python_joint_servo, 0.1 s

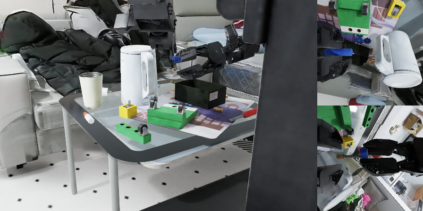R joints 2 -56 50 -113 20 -13 -3, 295 -21 174, 46 85 -27, 71 -16 69, 37. L joints -99 31 -148 -154 -156 -65 -38, 268 26 212, 49 -59 -65, 43 -48 76, 17. Camera -527 573 387, 80 -50 -33, -53 -85 0
right.servo_j([0.034, -0.980, 0.871, -1.976, 0.352, -0.221, -0.050])
right.gripper.move(0.037)
left.servo_j([-1.721, 0.549, -2.581, -2.695, -2.728, -1.131, -0.661])
left.gripper.move(0.017)

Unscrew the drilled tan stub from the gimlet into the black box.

right.servo_j([0.022, -0.954, 0.878, -1.962, 0.358, -0.210, -0.037])
right.gripper.move(0.038)
left.gripper.move(0.000)
